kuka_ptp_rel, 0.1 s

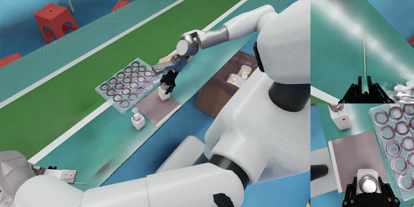R joints 85 47 -106 -101 58 43 24, 415 -85 91, 11 40 -91, 96 -28 -1, 51. L joints -87 54 125 -37 23 -61 -32, 439 574 44, 0 0 -100, -66 75 0, 14. Camera 67 351 821, 37 -38 -85, -72 -70 0

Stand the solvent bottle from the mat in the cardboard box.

R: PTP_REL {A1 2.44, A2 1.23, A3 -0.72, A4 2.41, A5 -2.08, A6 -1.41, A7 4.94}
R: GRIP(38.8)
L: GRIP(14.1)
